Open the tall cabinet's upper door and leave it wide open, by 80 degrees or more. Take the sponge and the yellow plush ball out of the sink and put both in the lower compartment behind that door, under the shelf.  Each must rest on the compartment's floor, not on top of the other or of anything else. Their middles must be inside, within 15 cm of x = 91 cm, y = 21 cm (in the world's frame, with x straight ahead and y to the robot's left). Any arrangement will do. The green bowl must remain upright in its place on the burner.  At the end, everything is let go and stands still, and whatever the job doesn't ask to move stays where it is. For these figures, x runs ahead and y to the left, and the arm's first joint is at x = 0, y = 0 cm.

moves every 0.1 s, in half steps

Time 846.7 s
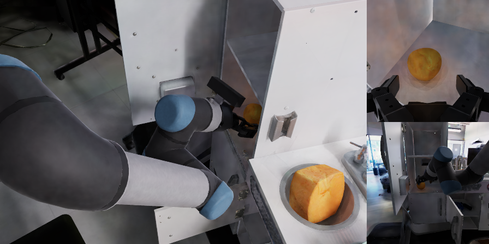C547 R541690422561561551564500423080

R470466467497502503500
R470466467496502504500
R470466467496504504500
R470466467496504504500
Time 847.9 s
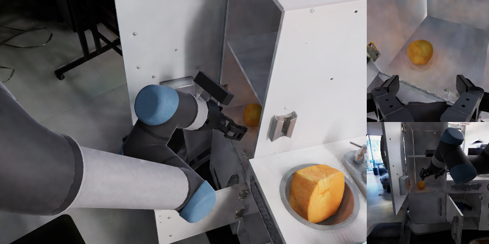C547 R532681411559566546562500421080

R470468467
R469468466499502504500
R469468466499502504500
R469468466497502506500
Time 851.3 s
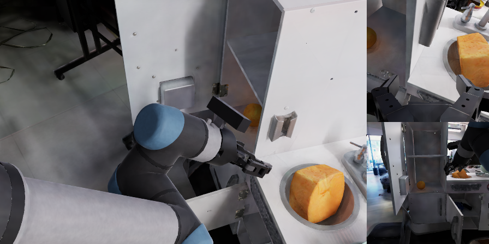C547 R543672373569567528554479419080

R573508363475508486500
R545506409484506491500
R523506448490502496500
R510506471
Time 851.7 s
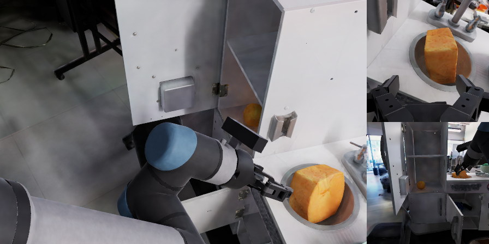C547 R550672360572566521551469419080

R503506484
R501504490
R501502493
R500502497
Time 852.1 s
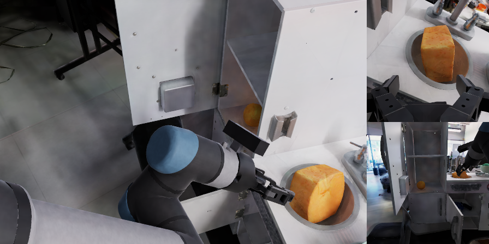C547 R550673359572566520551468420080

hold
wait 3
R510498504501502499500
R523496507
R534496510501504496500
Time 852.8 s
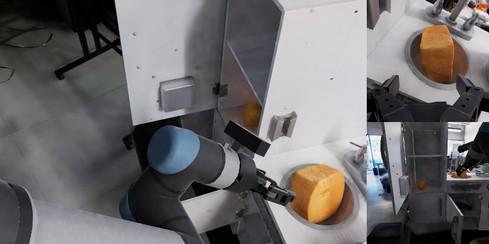C547 R551673359572566520550468420080

R542498511501504496500
R546498512500504494500
R549500512500506494500
R550500513500506494500
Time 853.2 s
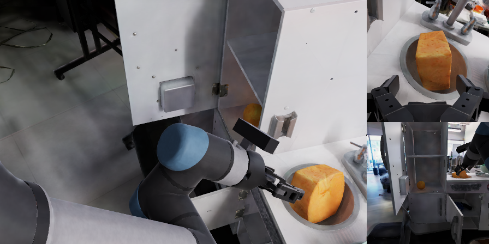C547 R555672360574565519549468419080

R550500513500506494500
R550502513500504494500
R549504515
R549508515501502496500
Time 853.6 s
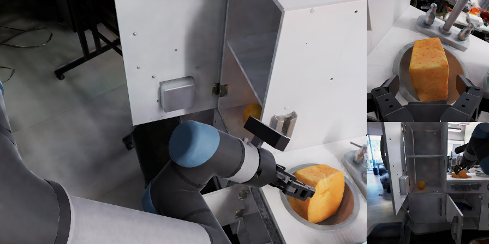C547 R562673361576563517546467418080

R549510512501504496500
R547514510
R547518510
R546522509
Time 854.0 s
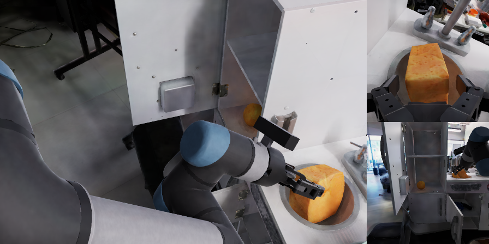C547 R567674363577562516545466417080

R546524509
R541524508
R536522505
R529520504
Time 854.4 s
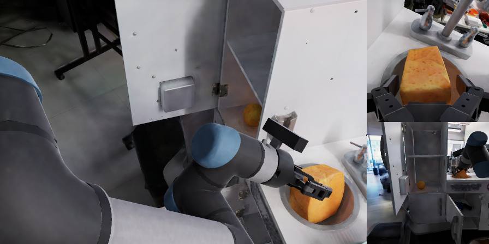C547 R572677364577562516544466417080

R524516503
R519512503
R514508502
R509506502499500499460
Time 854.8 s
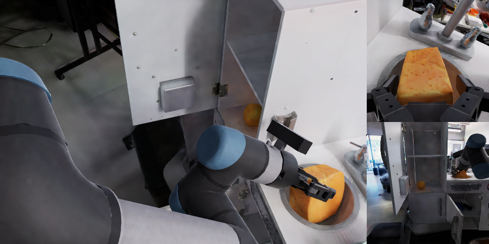C547 R574678364577562516544466417080

R507504501499500499460
R504504501499500499460
R504502501
R501500501500500500460
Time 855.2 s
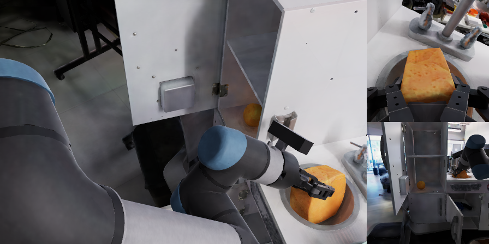C547 R574679364577562516544466417052

R500500500500500500460
R500500500500500500460
R499500501500500500460
R499500501500500500460
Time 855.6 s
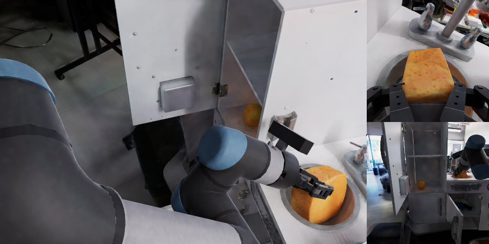C547 R574679364577562516544466417047

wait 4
R497488497503500500490
R497476494504502501490
R497470492507502501490
R497460489507502501490
R498456487509504502490
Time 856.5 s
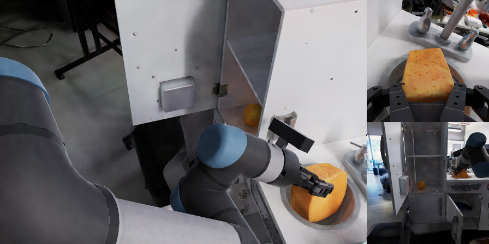C547 R574676364577562517544467416047

R498452485509504502490
R498450485509504502490
R494450483510504501490
R489450482511504502490
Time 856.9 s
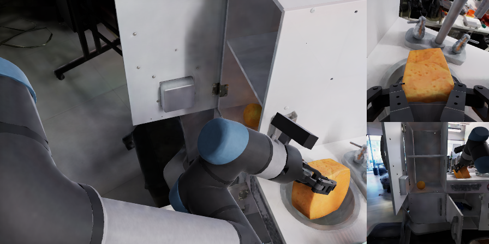C547 R573671363577562518543471415047

R486452479511504502490
R483452480511506502490
R478456477511506502490
R472462477511506502490
